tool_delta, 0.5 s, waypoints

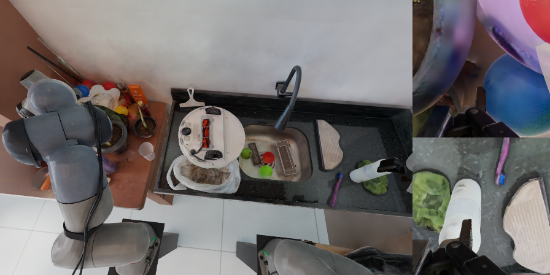R 652 661 179, 7 98 16, -90 0 43, 75. L -607 883 504, 23 97 -10, -97 23 3, 67. Camera 949, 0 90 44, 100 0 0

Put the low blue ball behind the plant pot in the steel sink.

R500500500500500500501 L551446312488475520488
